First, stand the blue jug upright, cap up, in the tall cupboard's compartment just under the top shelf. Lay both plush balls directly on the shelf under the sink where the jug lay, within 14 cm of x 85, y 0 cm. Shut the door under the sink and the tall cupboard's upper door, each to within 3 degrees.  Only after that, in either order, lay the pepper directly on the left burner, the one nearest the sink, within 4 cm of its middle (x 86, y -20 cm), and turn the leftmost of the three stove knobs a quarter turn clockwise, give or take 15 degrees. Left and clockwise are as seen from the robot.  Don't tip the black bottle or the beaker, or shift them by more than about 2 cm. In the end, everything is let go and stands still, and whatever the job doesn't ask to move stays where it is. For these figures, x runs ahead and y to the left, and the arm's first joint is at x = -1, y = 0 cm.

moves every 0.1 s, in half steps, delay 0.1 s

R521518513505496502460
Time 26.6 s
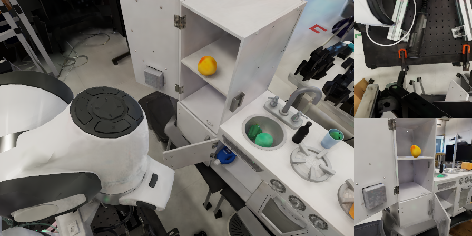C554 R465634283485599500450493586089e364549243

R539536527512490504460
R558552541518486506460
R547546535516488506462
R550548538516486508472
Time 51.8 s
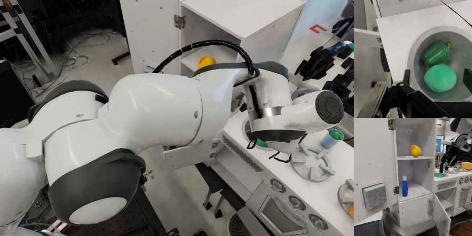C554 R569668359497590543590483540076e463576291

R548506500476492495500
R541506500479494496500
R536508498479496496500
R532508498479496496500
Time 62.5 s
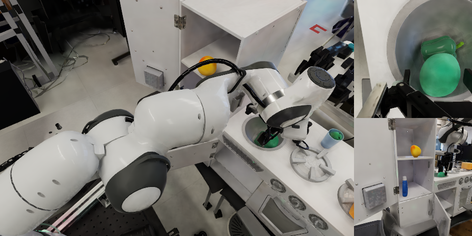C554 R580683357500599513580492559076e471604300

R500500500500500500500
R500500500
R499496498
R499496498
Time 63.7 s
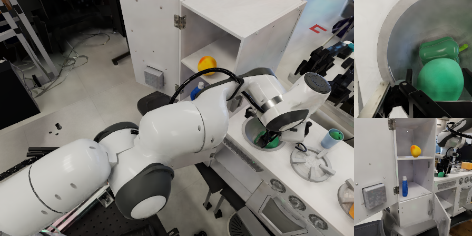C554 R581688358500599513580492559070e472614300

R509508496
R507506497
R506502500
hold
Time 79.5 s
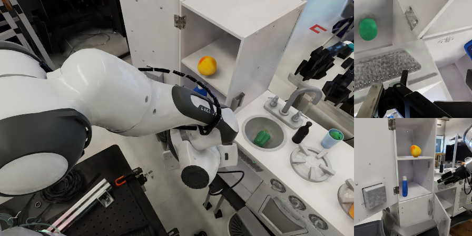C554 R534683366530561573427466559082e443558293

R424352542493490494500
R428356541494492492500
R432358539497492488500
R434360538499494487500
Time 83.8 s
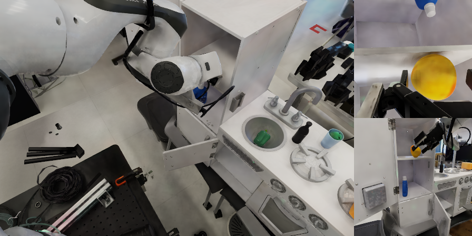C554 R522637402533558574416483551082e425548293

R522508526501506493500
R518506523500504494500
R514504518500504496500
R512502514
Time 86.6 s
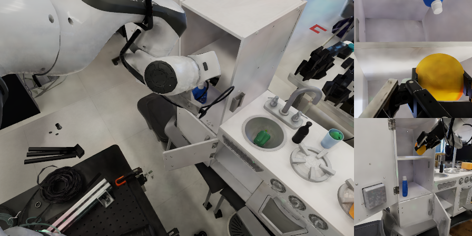C554 R522634398538558572417487555057e423546291

R473490466
R474490468503496503490
R476490473503496503490
R478490479505494502490
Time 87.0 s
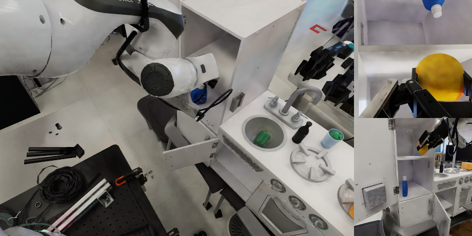C554 R521634395539558572418487555057e421545289

R480490484505494502490
R483492485505494502490
R484492487504496500490
R484492487504496500490
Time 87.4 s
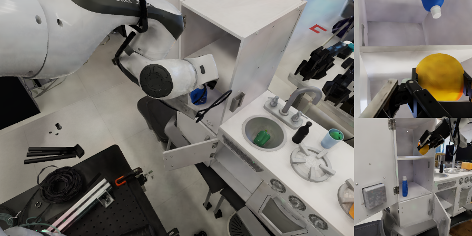C554 R520634394538558572417487555057e421545288

R486492488
R490492491
R495494493
hold
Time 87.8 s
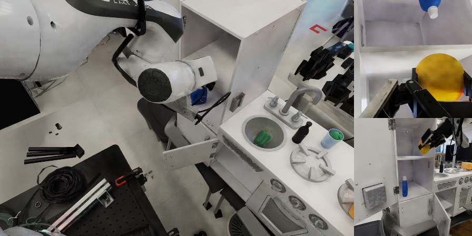C554 R518633392537557574416486553057e419544286

hold
R502504504
R502504504
R503504503
R503504503
R503504503
R503504503
R503504503
R503504503
R504504505
R504502505
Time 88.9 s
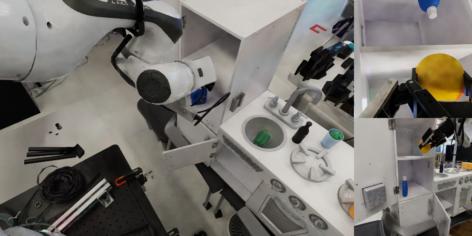C554 R518633392537557574416485553057e419543286

R504500505
R504498505
R504496505
R503496503
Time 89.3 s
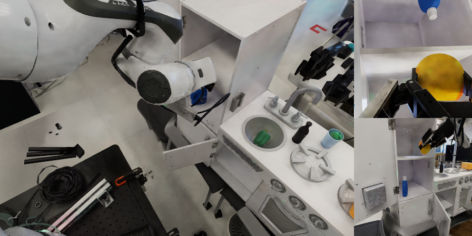C554 R518633392537557574416485553057e419543286

R502498504
hold
hold
hold
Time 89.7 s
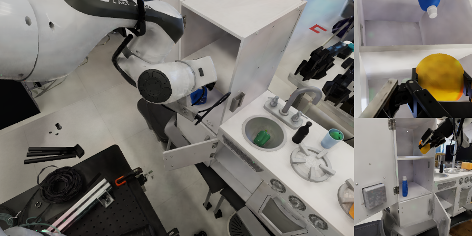C554 R518633392537557574416485553057e419544286

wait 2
R497524482498498501490
R494548464496494502490
R493572447495492504490
R494564448497492503490
R494568444498492505490
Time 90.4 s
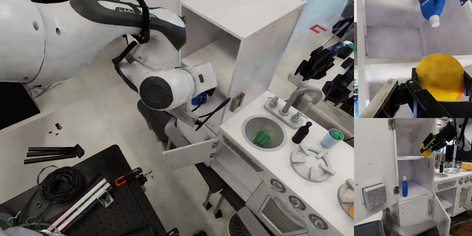C554 R518639389535559573416486552057e420544287

R491568443499492503490
R490574439499490503490
R489560448501492502490
R494564448502494504490
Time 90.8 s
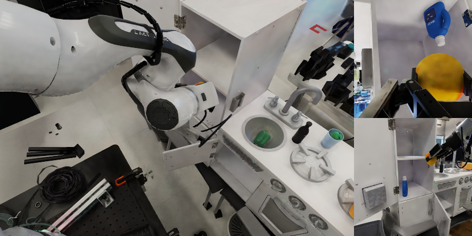C554 R518650382532561573414486549057e423545287

R496566450
R497576447499496503490
R499564455
R502566458
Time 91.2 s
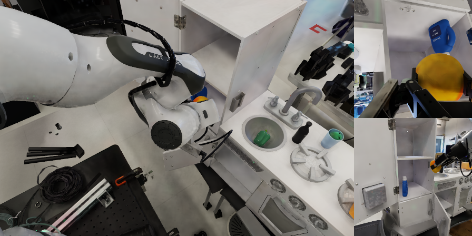C554 R518660376530562572413486548057e426546287

R506570458
R509578455503500503490
R507566460
R512568460
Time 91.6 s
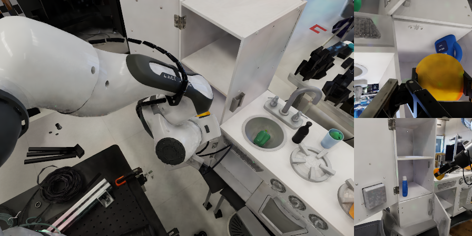C554 R520670370530563572413486548057e431549289

R514570462503502501490
R518578460
R517564467502504499490
R521566467
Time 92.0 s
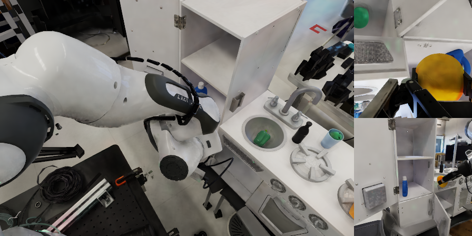C554 R521681365530563571414485549057e436552291

R526570470502504499490
R529576466502504499490
R527564471
R532568472503506501490
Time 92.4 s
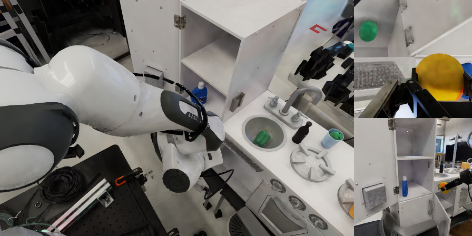C554 R524692360531564570415486551057e442557294

R535570470504508498490
R539578469504508498490
R532564474504508498490
R542566476504510498490
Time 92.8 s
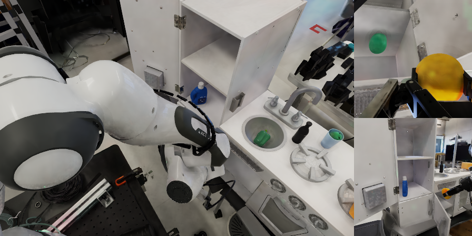C554 R528703356533564569417485553057e448563296

R551566477505514496490
R560570477507516495490
R551558481507512495490
R560558482507516495490e534560525
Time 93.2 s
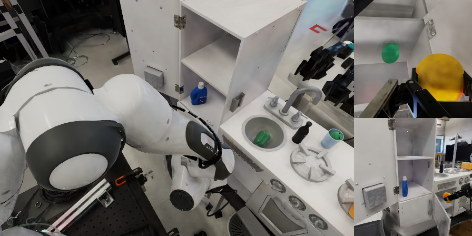C554 R533712353538563568420485558057e454571299

R569556484508518492490e531566528
R578558485510522492490
R562550492506518493490
R565550495506518493490
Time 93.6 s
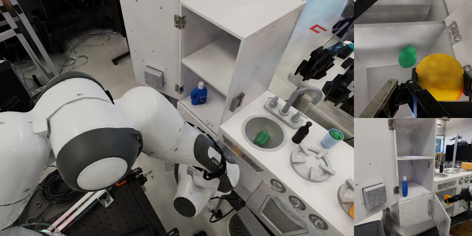C554 R543720350546560566426485565057e459579302

R572550496508522492490
R585550495509524490490
R569542495507520491490e513568531
R572544502506516493490e511576532
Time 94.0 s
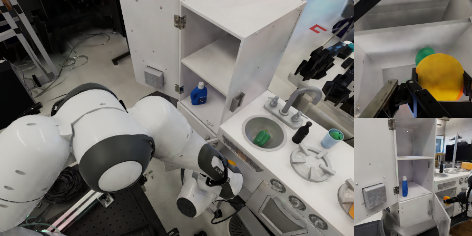C554 R552727349555556562433485573057e463589304

R577544513506516493490
R584546524507516495490
R569538521505514496490
R566540529504510498490
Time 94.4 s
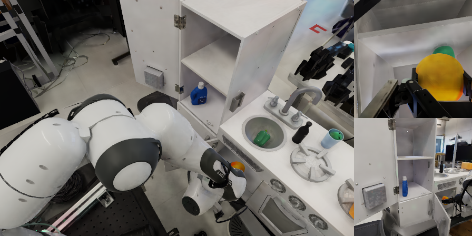C554 R562733351562552559438486577057e465599307

R565536536503506501490
R564532540
R559528538
R545524531
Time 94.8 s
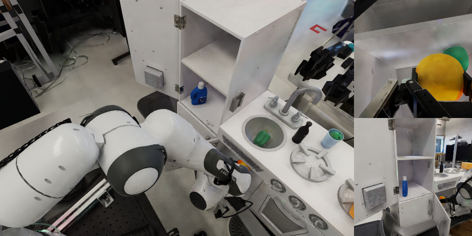C554 R571737356564551558440485579057e467609308

R537526526
R528524521
R524522516e510546487
R519520514e511540485
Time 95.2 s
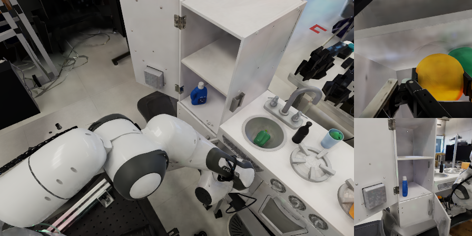C554 R576740360565550557441485579057e467617309

R518516512
R521514509
R519512505
R514512503
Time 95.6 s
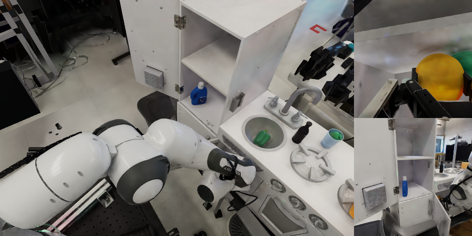C554 R578742362564551557441486579057e468622308

R509512501
R506510498e509512481
R505506496e512508482
R505502496502502504519
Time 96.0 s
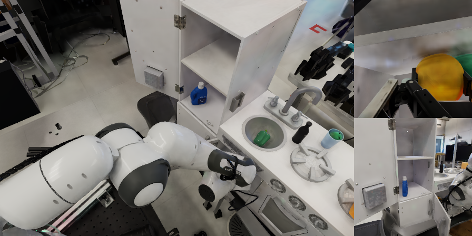C554 R579744363564551557441485579057e468624307

R506500493499502503519
R502500495498500501519
R501500497498498501512
hold
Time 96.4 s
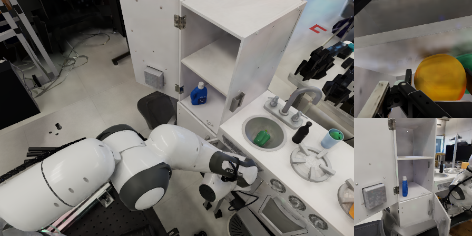C554 R579744362564551557442485580074e469625306

hold
hold
hold
hold
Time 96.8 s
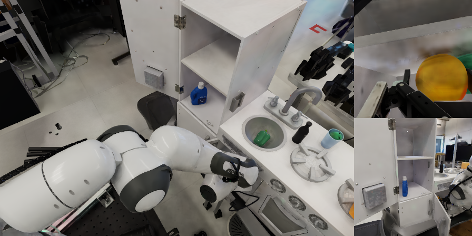C554 R580744362564552557441485580076e469625305

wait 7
R480484482
R460468467
R431446455498498501500
R414420449498498501500
R390392459493494503500
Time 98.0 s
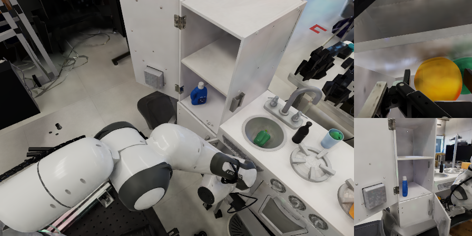C554 R576743360563553557440486579076e469619306

R369372472489490505500e440300523
R390392485492492506460e440338527
R378388494490488506460
R371388493488484507460
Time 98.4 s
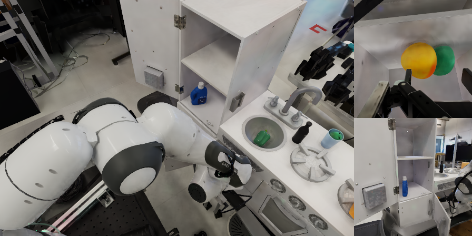C554 R563731358559557557436490576068e465599307

R361384489484482509460
R392404480490488506460e420376510
R390398481488488507460e410376503
R382394482486488508466
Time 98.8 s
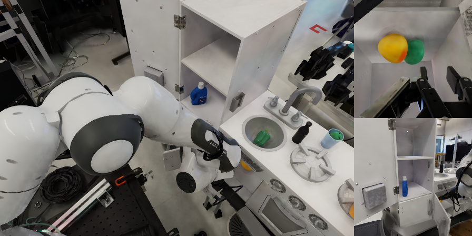C554 R548719359552563557429494571029e456583309

R365386489485486511476
R396404489490490508485
R391398489490490508495
R384398488489490509500
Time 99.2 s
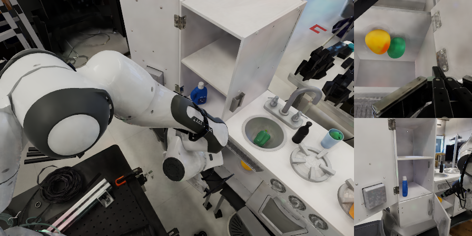C554 R534707360545570555424499565000e445569309

R380416498488492512500
R379430511490494513500
R382446519491498515500
R410464512495500513500
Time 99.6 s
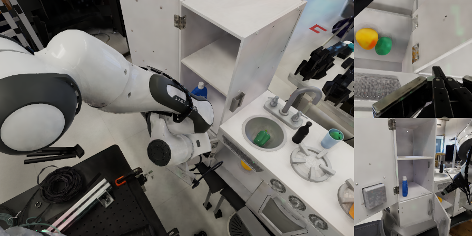C554 R519697362540576551420502560000e436560305

R418488517495504513500
R423504523494508516500e466494516
R420518531492512516500
R434518528493512514500
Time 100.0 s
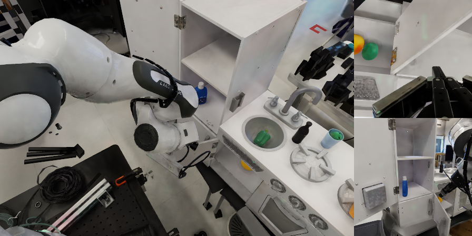C554 R508695366535581547419500559000e431557305

R444538528495510513500
R464552522496512510500
R476560516496512510500
R486556512497512508500
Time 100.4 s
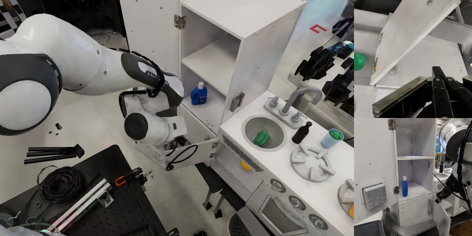C554 R498699371531584544420498560000e428559309

R495550509498512505500
R500544506500512504500
R505538502501512502500
R509532501503512501500
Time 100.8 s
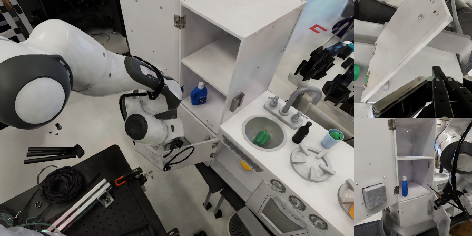C554 R495706373529586542420498560000e429563314

R512526502503510501500
R510524504504508500500
R511522506506508500500
R510522504506508500500
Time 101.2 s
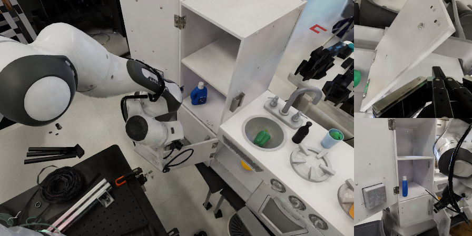C554 R495710372529587540421498562000e430565317

R509518505504506498500
R509512505504506498500
R509506505506506498500
R510502504506506500500
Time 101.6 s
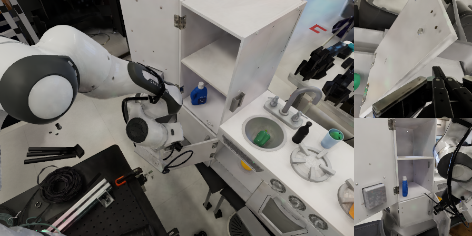C554 R495713372530587540422498562000e429567318

R510500502506506500500
R512500502506506500500
R510500502504504498500
R505502502
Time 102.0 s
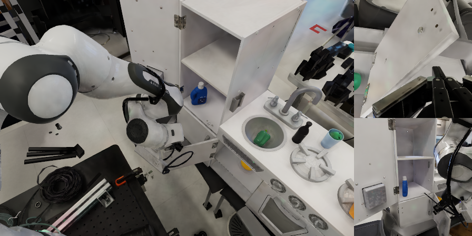C554 R496713373530586541423497564000e429567319

R501502502
hold
hold
hold
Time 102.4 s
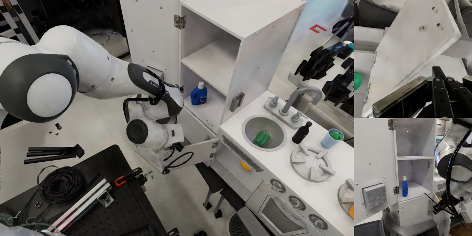C554 R496713373531586541423497564000e429568319

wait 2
R502498490
R505498481
R505500470
R502500462
R503500440
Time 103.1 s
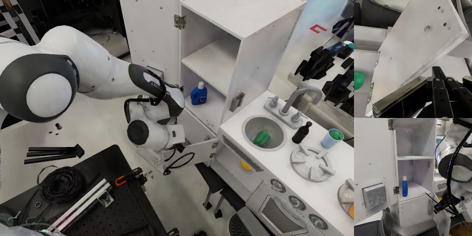C554 R498713371532586541423498564000e429568319

R505498424503500501500
R514494410
R520490398506500500500
R522488396e512464456
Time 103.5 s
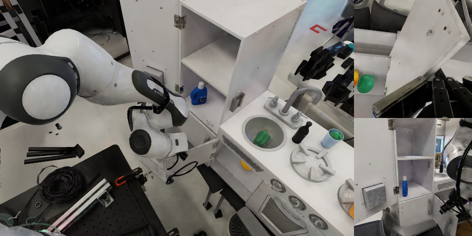C554 R501714363533585540424499565000e430567318

R528488400e515468457
R530488405504498500500
R529490414
R537490422
